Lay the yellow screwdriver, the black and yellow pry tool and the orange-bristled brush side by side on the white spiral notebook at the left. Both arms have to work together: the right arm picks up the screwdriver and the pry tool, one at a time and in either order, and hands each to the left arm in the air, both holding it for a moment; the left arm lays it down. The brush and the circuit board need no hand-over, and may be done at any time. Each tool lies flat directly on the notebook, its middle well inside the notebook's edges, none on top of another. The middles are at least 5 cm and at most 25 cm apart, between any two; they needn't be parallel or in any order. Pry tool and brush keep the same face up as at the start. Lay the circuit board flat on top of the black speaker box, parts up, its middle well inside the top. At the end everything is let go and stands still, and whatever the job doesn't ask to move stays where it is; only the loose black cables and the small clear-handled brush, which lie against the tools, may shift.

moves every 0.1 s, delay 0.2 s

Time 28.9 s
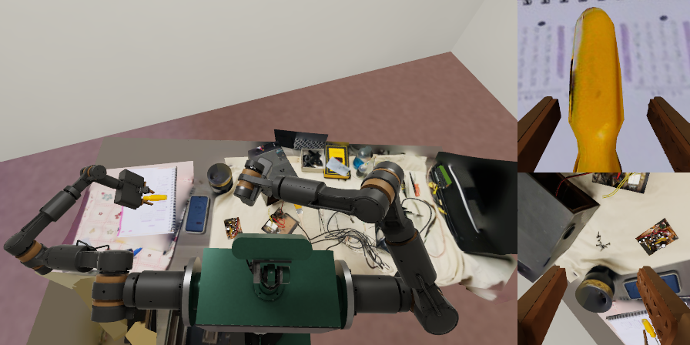C560 R500740371503597525453524415040e558640316 L389805393558581503505501400047e325732318

hold
L502481500
L505462500
L514452500
L523450498
L515471499
L504492500
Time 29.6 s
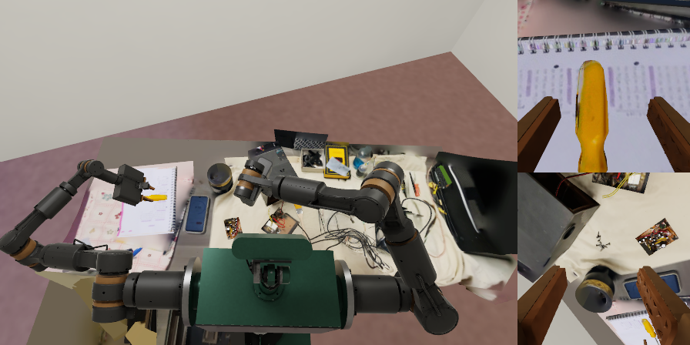C560 R500740371503597525453524415040e558640316 L395788391558581502504500400047e324727319

hold
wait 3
Re500500500
R502500501500498499500e502500502
R504500503499496499500e504499505
R506500505499494499500e506499507
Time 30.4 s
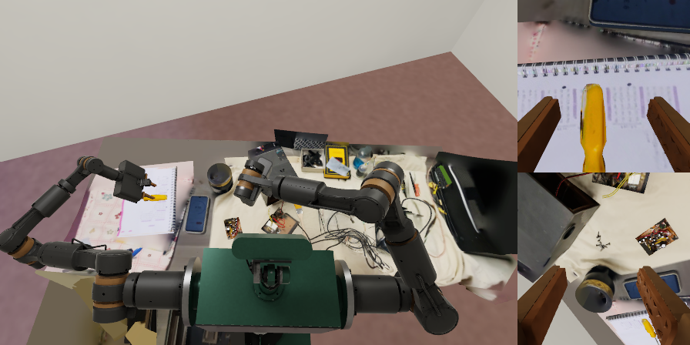C560 R500740371503597526455525414040e558640317 L396786392558581503504501400047e324725319

R508501507499492498500e509499509
R510501508499490497500e510500512
R512502510498488497500e513500514
R514503511498487497500e515500516
R516503512498486497500e517500518
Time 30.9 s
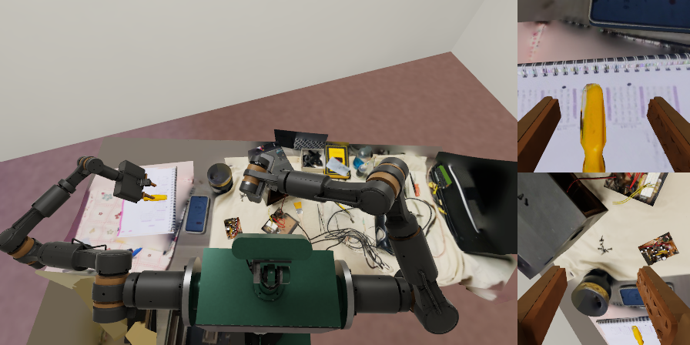C560 R505741375503597524471524407040e563640321 L396786392558581503504501400047e324725319

R518504512497484496500e518501519
R520506513497482496500e520502520
R521507514497481497500e522503521
R522508515497481496500e523505522
R524510515497480496500e524507523
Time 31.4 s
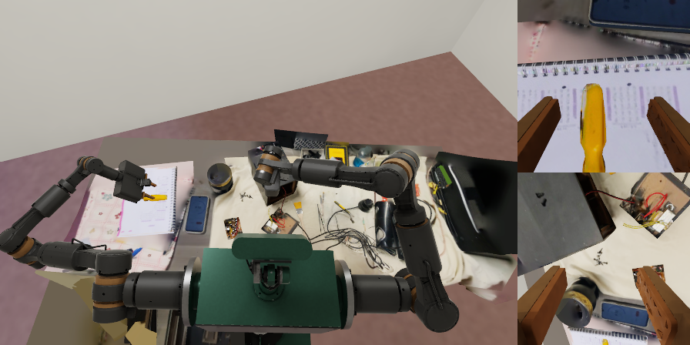C560 R516743382503598520504520402040e573641331 L396786392558581503504501400047e324725319

R525512514496478496500e526508523
R526513514496477496500e527509523
R526515513496477497500e528511523
R528516512497476497500e530512522
R529517512497476497500e530514522
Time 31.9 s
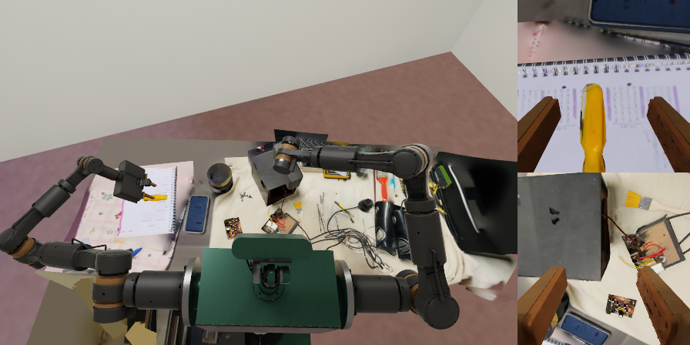C560 R529749389504599516546512412040e586645343 L396786392558581503504501400047e324725319

R529519511496476497500e530516521
R530521510496475497500e530517520
R530521509497475497500e531518518
R530522507497475498500e531519517
R530523505496475498500e531520515
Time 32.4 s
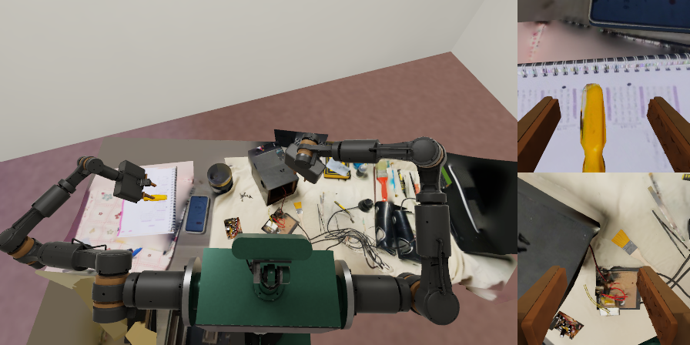C560 R545759395503599511583504444040e602653353 L396786392558581503504501400047e324725319

R530523504496475498500e530520513
R529524503497475498500e530521511
R529524502497476499500e530521510
R528523500497477499500e529521508
R527523500498477499500e528520506
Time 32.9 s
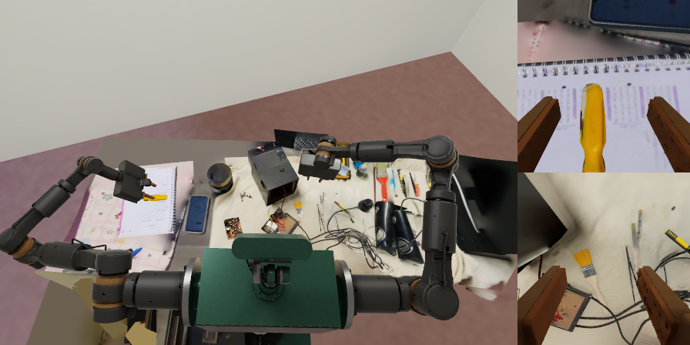C560 R559770397502600507599499485040e617663359 L396786392558581503504501400047e324725319

R526523498498477500500e527520505
R526522497498479499500e526519503
R525521496498480499500e524519502
R522520495498481500500e523518501
R521518495498482500500e522517500
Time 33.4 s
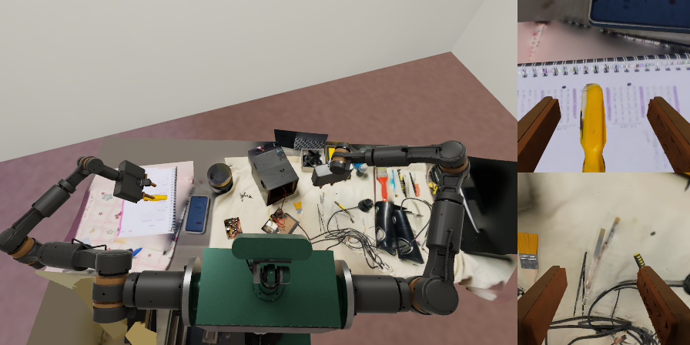C560 R574783396502600504595497532040e632674361 L396786392558581503504501400047e324725319

R520517494498483500500e519515499
R518516494498485500500e518514498
R516514495499486500500e516513498
R514512495499487500500e514511498
R513510495499490500500e512509498
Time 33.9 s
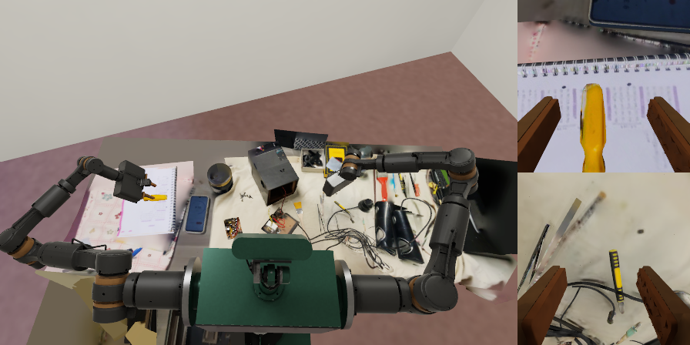C560 R584791393501600501580498560040e642681360 L396786392558581503504501400047e324725319

R510509496499492500500e510508498
R508507497499493500500e508506498
R506505498500495500500e506504499
R503503498e503502499
R501501499e501501500
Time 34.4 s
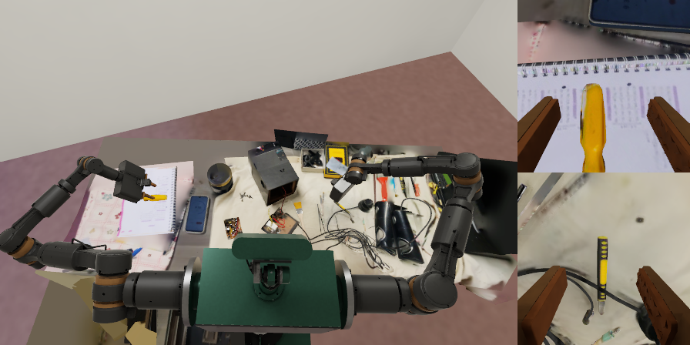C560 R589795392501600500570499571040e647685359 L396786392558581503504501400047e324725319

hold
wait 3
R500514501e498508504
R500541501500502500500e493524510
R500547498499503500500e491527511
R500525497e495515506
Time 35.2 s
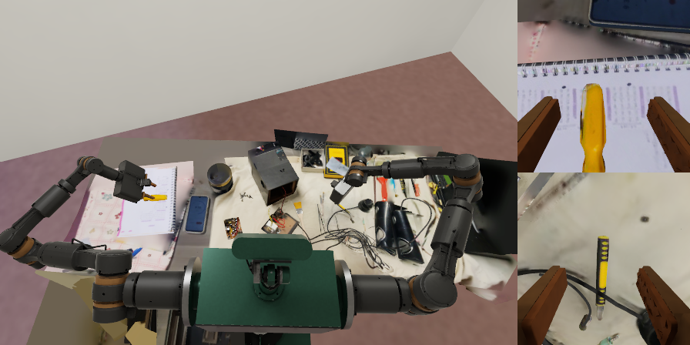C560 R589803391501600501570499571040e647688360 L396786392558581503504501400047e324725319

R500505499
hold
hold
hold
R500501500500500500488
R501502501500500500488
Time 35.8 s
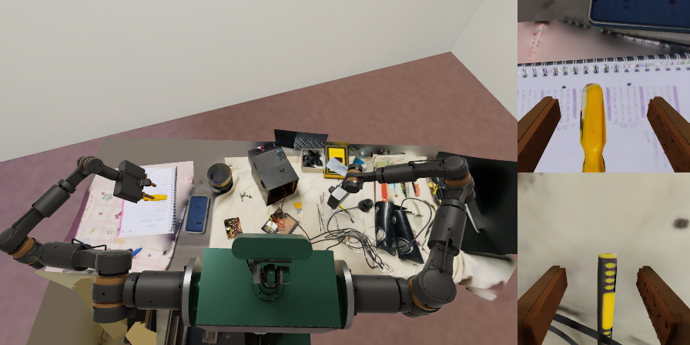C560 R588810390500600499571500570040e645694362 L396786392558581503504501400047e324725319

R501502501500500500494
R501502501
R501502501
hold
hold
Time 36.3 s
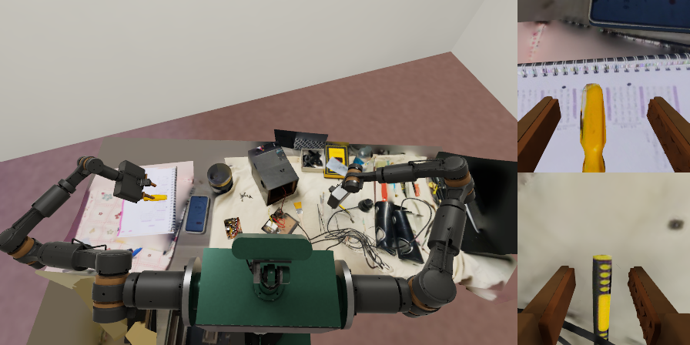C560 R589810391501600500571500570030e645694362 L396786392558581503504501400047e324725319

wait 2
R500499500
R500498499
hold
R500500500500500500471
R500500500500500500471
R500500500500500500480
R500500500500500500491
R500500500500500500491
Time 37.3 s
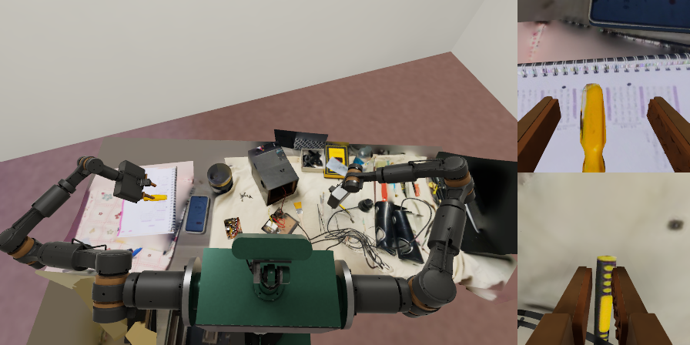C560 R589810391501600500571500570010e645694362 L396786392558581503504501400047e324725319

R500500500500500500491
R496498504501500501491
R492497508502500502491
R492497508502500502491
R492496508503500503491
R491495509504500504491
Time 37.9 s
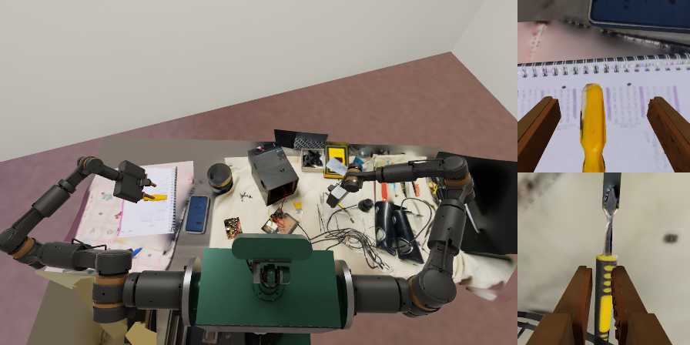C560 R587809393499600501571500570010e645694362 L396786392558581503504501400047e324725319

R491494509504500504491
R495496505502500503491
R492492507505500505491
R487488512509500508491
R488483513509500509491
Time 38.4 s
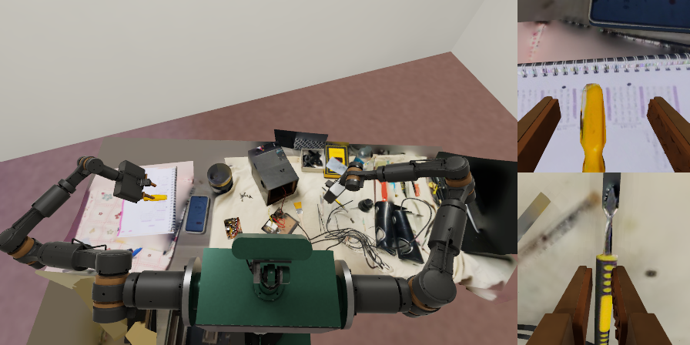C560 R582806398491599510571500570010e647693361 L396786392558581503504501400047e324725319

R489480511508501509491
R486465504504509505491
R483451496501516501491
R479444495501518500491
R479445494500518500491
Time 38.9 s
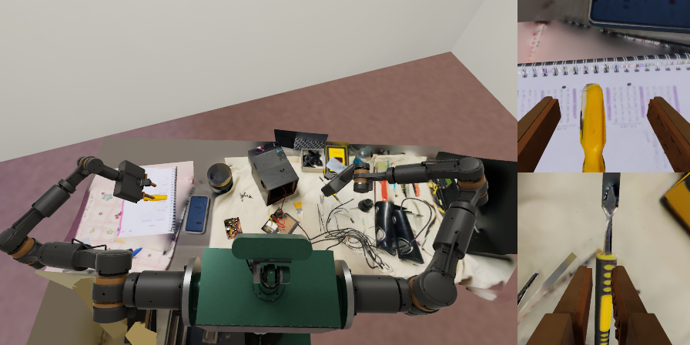C560 R575791402483596523580500560010e649685357 L396786392558581503504501400047e324725319

R478445494500518500491
R478444495501518500491e471454490
R487467498501510500491e480469492
R496490501
hold
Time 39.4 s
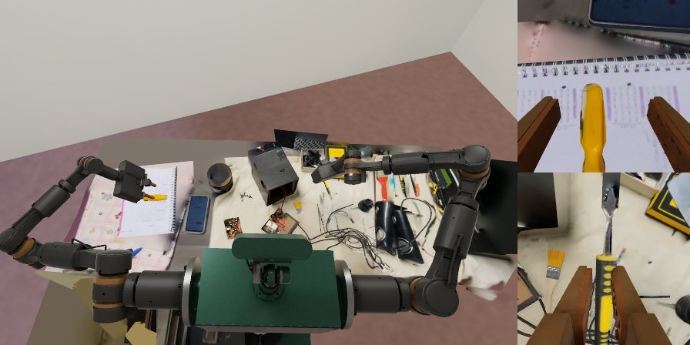C560 R564765399490596527594500534010e640668355 L396786392558581503504501400047e324726319

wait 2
L504499501e501503503
L517497503500502498500e505509509
L535493504500504496500e511517519
L553487506500506495500e518524529
L567481506500509495500e526526539
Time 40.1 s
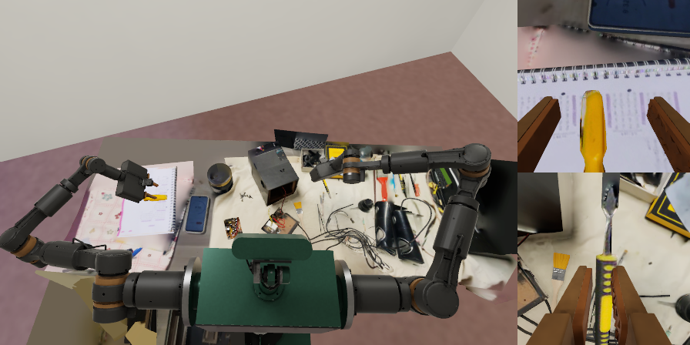C560 R564765399490596527594500534010e639666355 L403785392560580501502500400047e327729324

L578473505502511495500e535524548
L586464502504513497500e543519554
L589457497505514499500e552510559
L589451493507515500500e559500559
L585449487510515501500e563491556
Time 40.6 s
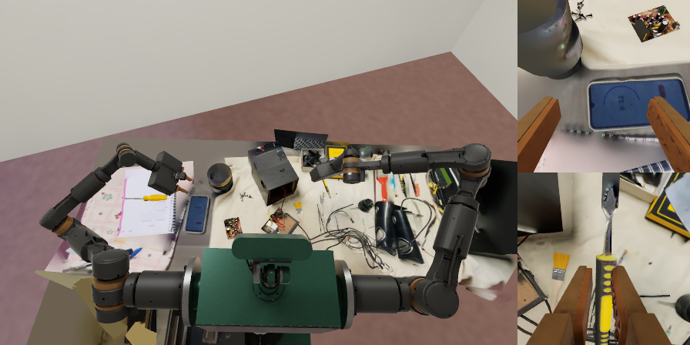C560 R564765399490596527594500534010e639666355 L443770392563577491482502402047e347738346

L579449481511514502500e565482550
L570451476512513504500e564475543
L560456475512511504500e559471534
L548464477511509503500e549473524
L533474481508506502500e537479515
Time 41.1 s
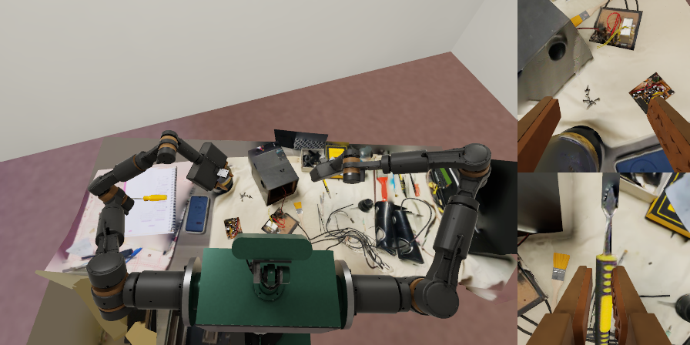C560 R564765399490596527594500534010e639666355 L478748382557582491461517409047e374732368

L519485488505504501500e522487508
L507494495e509494503
L502499499
hold
hold
